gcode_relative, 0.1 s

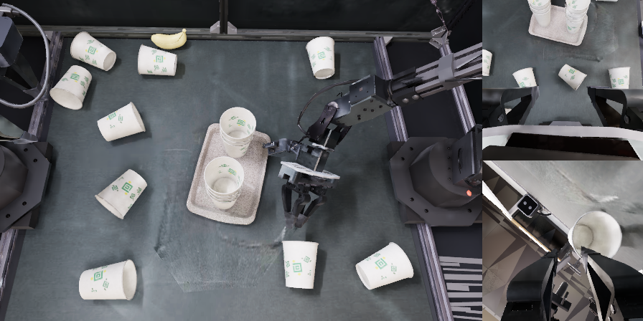R -101 -132 84, -77 35 -54, 15 -72 -68, 25. L 14 272 279, 0 -48 -88, -100 -2 1, 63. Camera -244 0 711, 40 -5 -92, -2 -100 5

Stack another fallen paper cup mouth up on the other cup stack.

T1 G91 G1 X-0.6 Y1.3 Z-1.2 A0.3 B0.1 C-0.2 S25.6
